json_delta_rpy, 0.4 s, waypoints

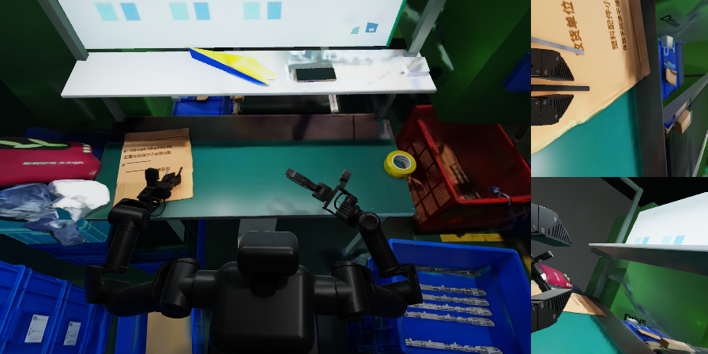R 458 -86 223, 51 85 7, 35 -13 -93, 59. L 547 430 28, 81 -14 -57, -18 -98 0, 19. Camera -126 -4 1182, 51 1 -86, 2 -100 0

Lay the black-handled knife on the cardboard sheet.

{"right": {"position": {"x": -0.2, "y": 0.1, "z": 0.3}, "rotation": {"roll": -0.5, "pitch": 0.1, "yaw": 0.1}, "grip": 0.56}, "left": {"position": {"x": -6.0, "y": -0.1, "z": 10.0}, "rotation": {"roll": -0.2, "pitch": 0.2, "yaw": -0.2}, "grip": 0.37}}
